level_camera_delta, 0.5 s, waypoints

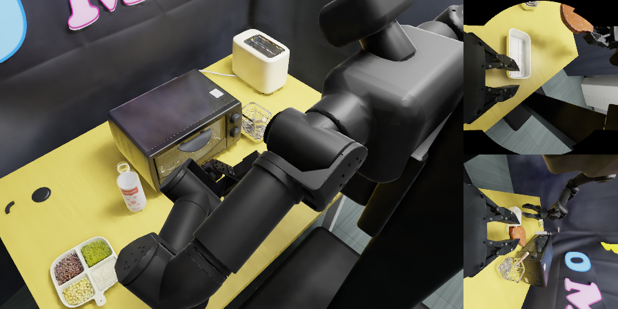R 255 746 758, -92 22 -32, -33 1 95, 41. L 97 857 549, 67 73 16, 22 1 -98, 40. Camera 927, 0 76 65, 100 0 0

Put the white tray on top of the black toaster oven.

R500500500500500500459 L531530507500499499499
